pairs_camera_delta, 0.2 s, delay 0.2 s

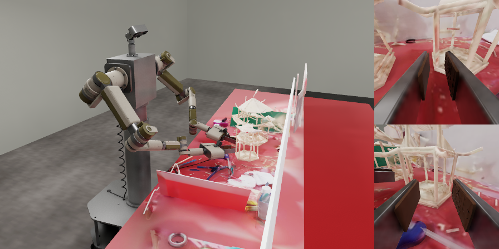R 253 142 1902, 92 -5 39, 39 30 -87, 41. L 299 103 2053, 87 37 -33, -46 33 -82, 19. Camera 866, 0 -94 -34

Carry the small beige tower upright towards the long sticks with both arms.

R: position x=+22 y=+1 z=+9 rotation rx=+0.1 ry=+0.4 rz=+0.2 grip=-1 | L: position x=+21 y=+10 z=-8 rotation rx=+0.1 ry=+0.1 rz=+0.1 grip=+20
